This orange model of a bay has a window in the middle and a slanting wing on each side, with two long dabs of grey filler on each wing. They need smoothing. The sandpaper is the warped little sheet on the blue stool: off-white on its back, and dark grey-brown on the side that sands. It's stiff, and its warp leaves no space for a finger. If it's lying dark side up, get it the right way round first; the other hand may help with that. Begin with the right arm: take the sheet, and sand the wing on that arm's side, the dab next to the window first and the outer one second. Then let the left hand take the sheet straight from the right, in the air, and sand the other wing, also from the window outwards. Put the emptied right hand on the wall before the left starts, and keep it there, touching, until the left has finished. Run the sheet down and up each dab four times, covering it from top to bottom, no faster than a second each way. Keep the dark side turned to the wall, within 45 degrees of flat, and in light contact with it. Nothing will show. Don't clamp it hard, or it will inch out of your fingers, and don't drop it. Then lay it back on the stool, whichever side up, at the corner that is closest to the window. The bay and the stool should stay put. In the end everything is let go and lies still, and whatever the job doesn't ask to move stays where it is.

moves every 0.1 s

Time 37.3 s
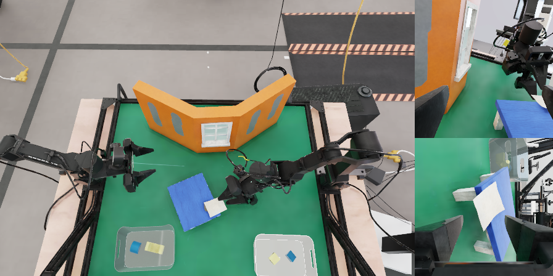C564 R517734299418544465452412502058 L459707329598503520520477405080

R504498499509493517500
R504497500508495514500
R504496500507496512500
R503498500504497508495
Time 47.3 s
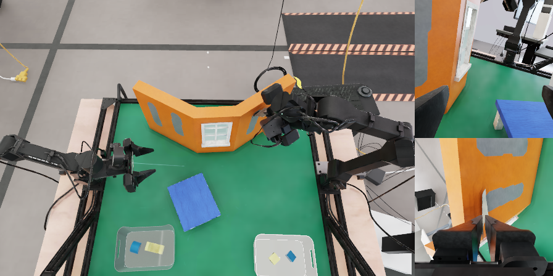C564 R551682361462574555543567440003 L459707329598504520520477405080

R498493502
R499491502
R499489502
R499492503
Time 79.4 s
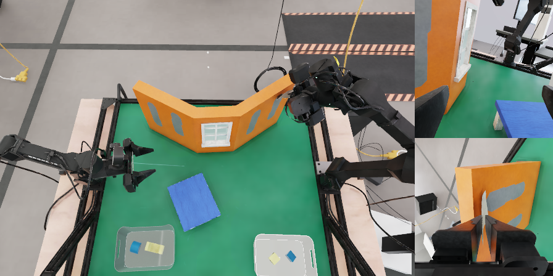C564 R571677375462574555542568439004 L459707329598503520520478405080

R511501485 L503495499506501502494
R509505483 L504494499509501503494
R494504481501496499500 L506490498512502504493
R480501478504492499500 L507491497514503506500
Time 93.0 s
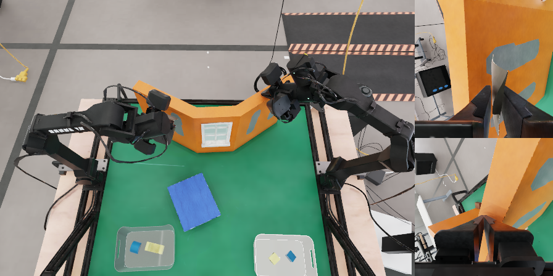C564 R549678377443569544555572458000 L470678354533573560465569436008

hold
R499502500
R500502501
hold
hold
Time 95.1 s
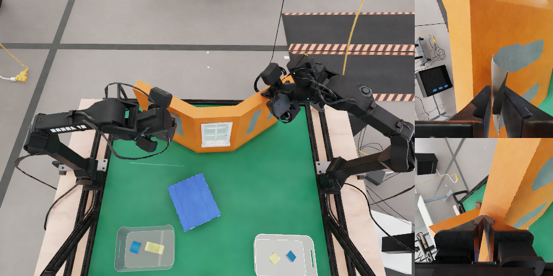C564 R548678378442569544555573458000 L471678356533573560465569436008

L503500504
L502500504
L502500504
L502500504
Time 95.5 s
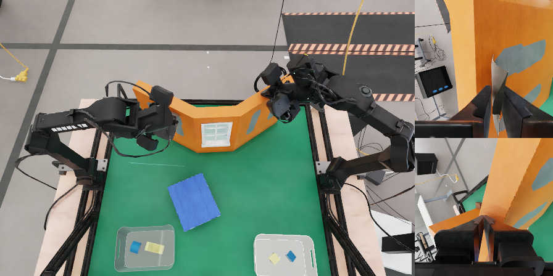C564 R548678378442569544555573458000 L472678357533573560465568436008

L500500500
L500500500
hold
hold
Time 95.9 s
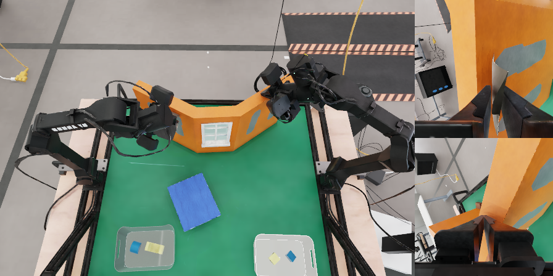C564 R548678378442569544555573458000 L472677357533573560465568436008

L501497502
L502494503
L502491503
L502489503
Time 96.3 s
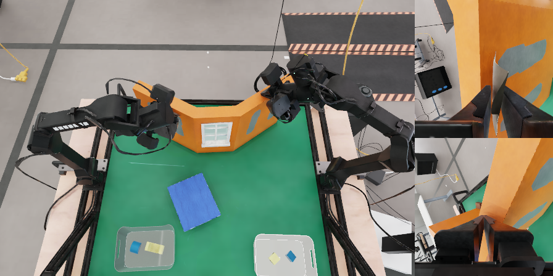C564 R548678378442569544555573458000 L473676357533574559464567436008

L501492503
L501496503
L500497502
L500498501
L500498502
L500498502
L500498502
L500498502
L500504502
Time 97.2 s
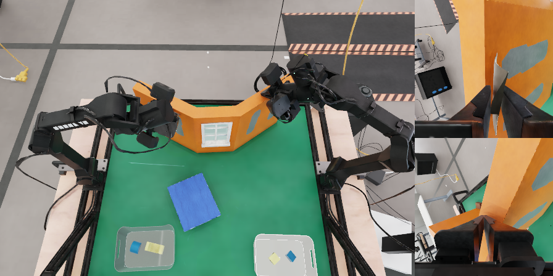C564 R548678378442569544555573458000 L473675358533574559464568436008

L500509501502500499500
L500522501
L501534502
L501541503
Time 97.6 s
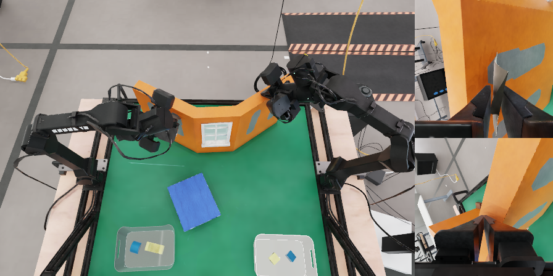C564 R548678378442569544555573458000 L473683357535572560465569437008

L501542502
L501542502
L501541503
L501541503
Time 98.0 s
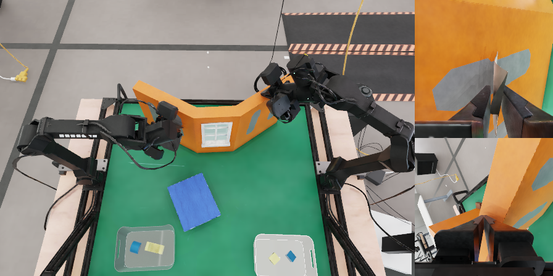C564 R548678378442569544555573458000 L473699357535572560465569437008

L500541503
L500541503
L500540504
L500541503
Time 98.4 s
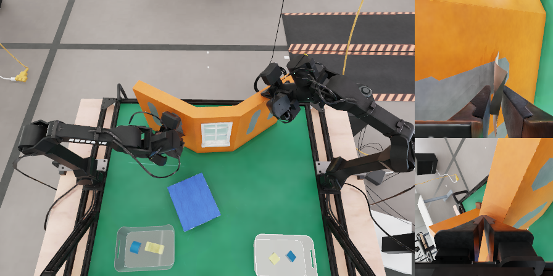C564 R548678378442569544555573458000 L474712357535572560465569437009

L500540503
L499531503
L499522503
L499511503
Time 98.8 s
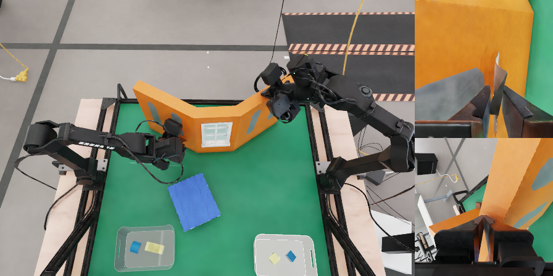C564 R548678378442569544555573458000 L474725357535572560465569437009

L499505503
L499501503
L499501503
L498501503
L499501503
L499501503
L499501503
L499500503
L498501503
L499501503
L499502503
L499501503
L498501503
L499501503
L499502502
L498494502
L498486502
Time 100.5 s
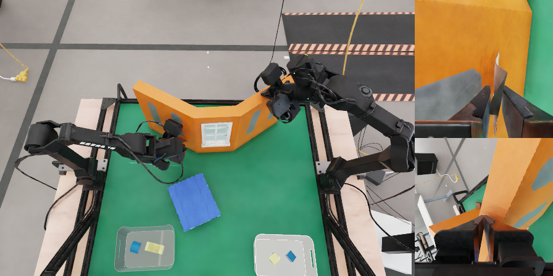C564 R548678378442569544555573458000 L474725357534573559464568437009

L498472502
L498461502
L499455501
L500454502
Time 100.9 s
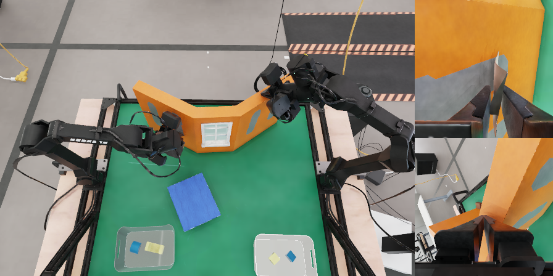C564 R548678378442569544555573458000 L473711358533573560464568436009

L499455501
L499455501
L499455502
L499456502
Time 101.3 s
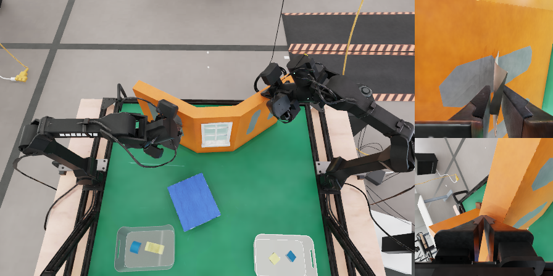C564 R548678378442569544555573458000 L473696358533573560464568437009

L499456502
L499457501
L499461501
L499466502
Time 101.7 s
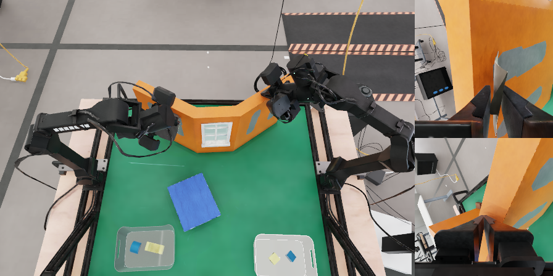C564 R548678378442569544555573458000 L473678358533573560464568437009

L499483502
L500497502
L501518501
L501531501
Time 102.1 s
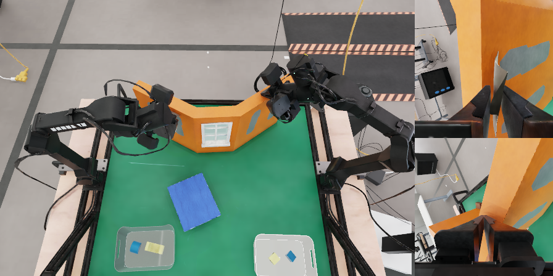C564 R548678378442569544555573458000 L473679358535572560465569437009

L501541501
L501542501
L501544501
L501543502
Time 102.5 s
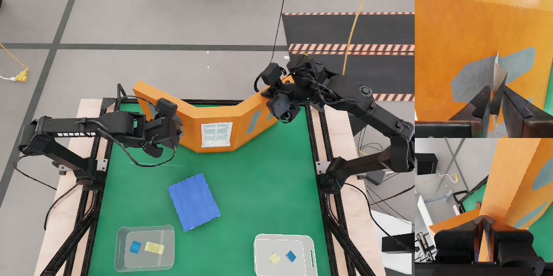C564 R548678378442569544555573458000 L473695357534572560465569437009

L501543502
L500544502
L500544502
L500544502
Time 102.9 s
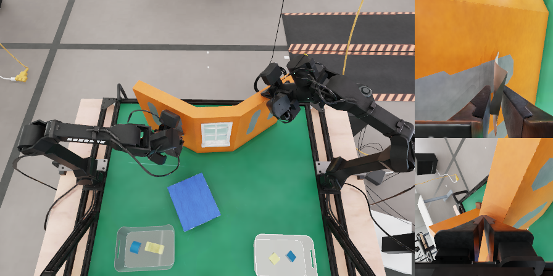C564 R548678378442569544555573458000 L473710357535572560465569437009

L501542502
L500540502
L500527502
L499514503
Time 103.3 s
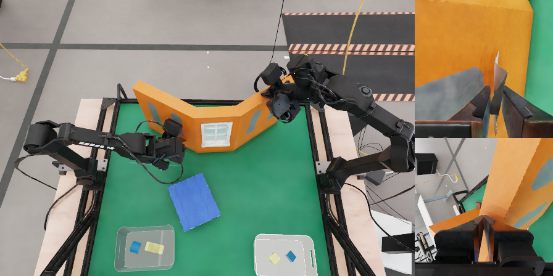C564 R548678378442569544555573458000 L474725357534572560465569437009

L499492503
L499478503
L500465502
L499457502
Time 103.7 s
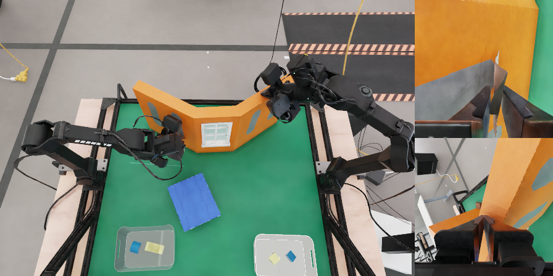C564 R548678378442569544555573458000 L473719358533573559463568436009

L499454502
L499454501
L500454501
L499455502
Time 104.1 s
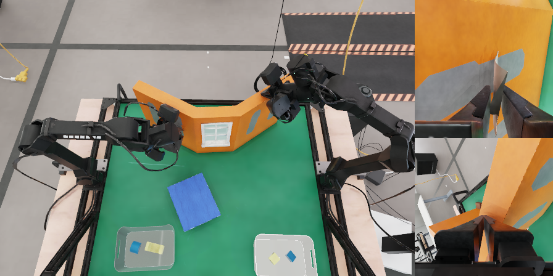C564 R548678378442569544555573458000 L473700357533573559464568436008

L499455502
L499456502
L499457501
L499456502
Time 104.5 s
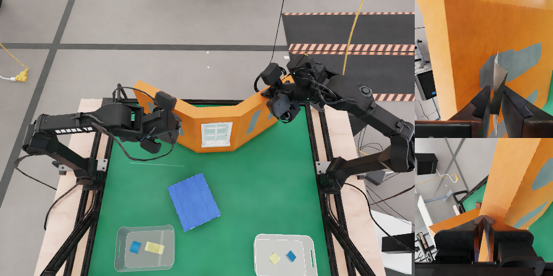C564 R548678378442569544555573458000 L473685357533573559464568436008

L499466502
L499475503
L500488502
L500495502
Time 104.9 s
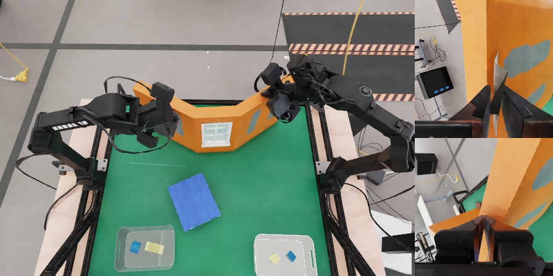C564 R548678378442569544555573458000 L473675358533573560464568436008

L500498502
L499498501
L500499502
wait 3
L500506500
L500513500
L500527500
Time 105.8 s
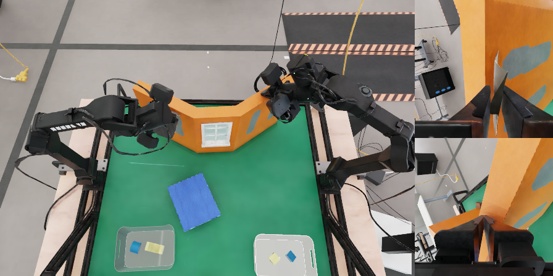C564 R548678378442569544555573458000 L473677358535572560466570437008

L501540500
L501545501
L501543501
L501544501
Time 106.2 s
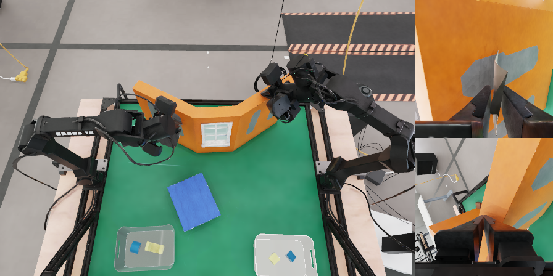C564 R548678378442569544555573458000 L473693357535572560466570437008

L501545501
L500544501
L500545501
L500544502
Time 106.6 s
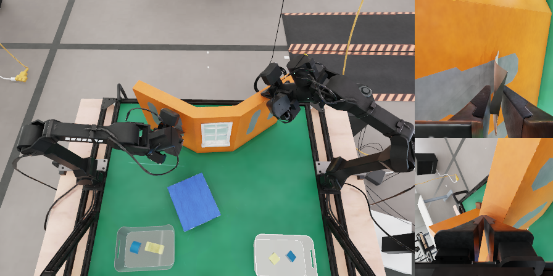C564 R548678378442569544555573458000 L474709357535572560465570437008

L500544502
L500541501
L500538501
L499524502
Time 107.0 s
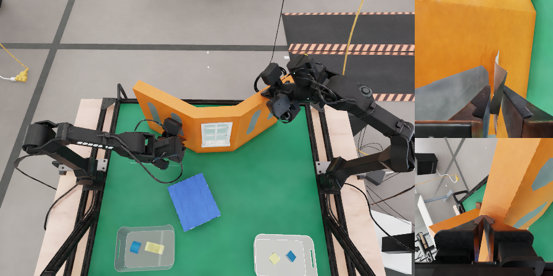C564 R548678378442569544555573458000 L474723357535572560465569437008

L498509502
L499488502
L498476502
L498464501
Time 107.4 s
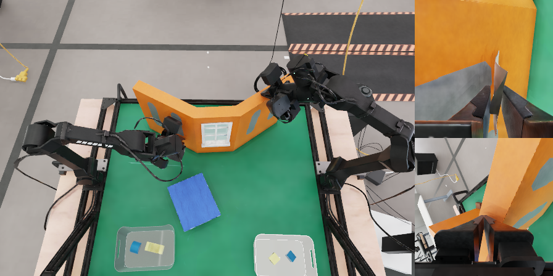C564 R548678378442569544555573458000 L473719358533573560464568436008

L499458500
L499456501
L499456501
L499457501
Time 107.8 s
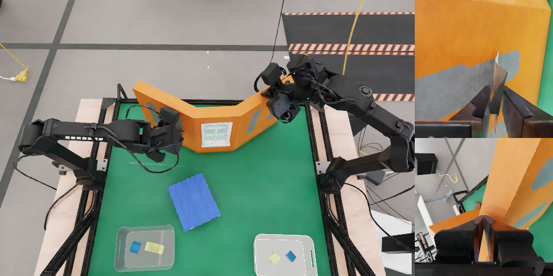C564 R548678378442569544555573458000 L473703358533573560464568436008

L499457501
L499457501
L499458501
L499458501
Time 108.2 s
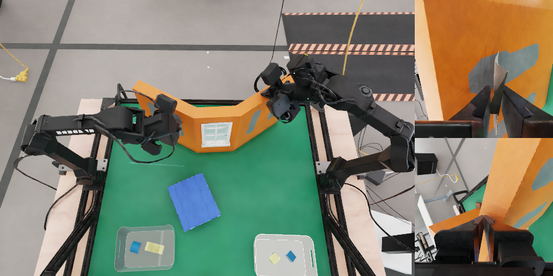C564 R548678378442569544555573458000 L473686358533573560464568437008

L498458501
L498467501
L499477501
L500496501
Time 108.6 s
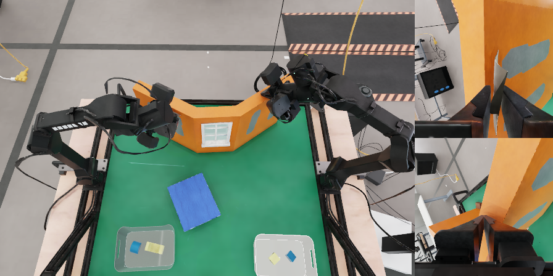C564 R548678378442569544555573458000 L473675358534573560465569437008

L501509500
L501527500
L501539500
L501545501
